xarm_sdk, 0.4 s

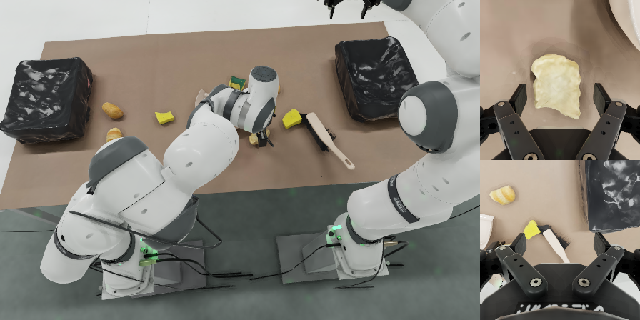R 544 -350 372, -5 -5 -100, -16 -99 6, 88. L 353 -93 28, 0 -2 -100, 100 4 0, 78. Camera -167 13 974, 41 -2 -91, -7 -100 0
right.set_servo_cartesian([544.4, -350.2, 371.7, 176.7, 2.4, -9.3])
right.set_gripper_position(850)
left.set_servo_cartesian([353.4, -92.8, 27.8, 180.0, 1.2, 92.3])
left.set_gripper_position(754)

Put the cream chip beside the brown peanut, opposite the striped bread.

left.set_servo_cartesian([358.0, -90.8, 12.8, 180.0, -0.1, 92.4])
left.set_gripper_position(296)
